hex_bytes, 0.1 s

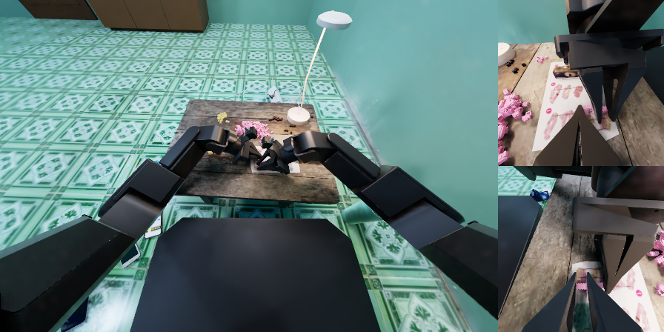R 44 422 247, -75 66 -2, -2 0 100, 16. L 45 420 282, 87 49 -9, -10 1 -99, 0. Base. Camera 439, 1 86 50, 100 -1 0

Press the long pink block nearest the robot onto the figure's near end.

8008008008047F2804B9D800800800800800800FFF800800800
